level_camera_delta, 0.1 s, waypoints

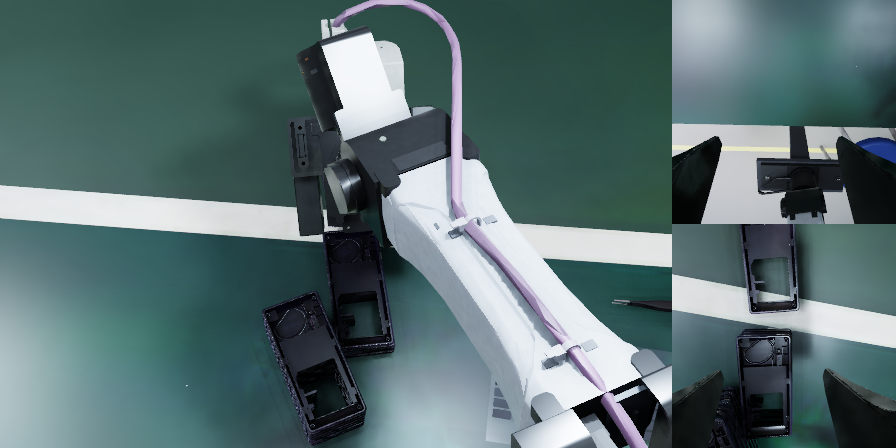R 25 699 355, -5 87 50, 99 0 11, 76. L -297 499 227, 2 90 43, 100 1 -7, 87. Camera 809, 0 90 44, 100 0 0

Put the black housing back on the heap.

R489532553499500500501 L500500500
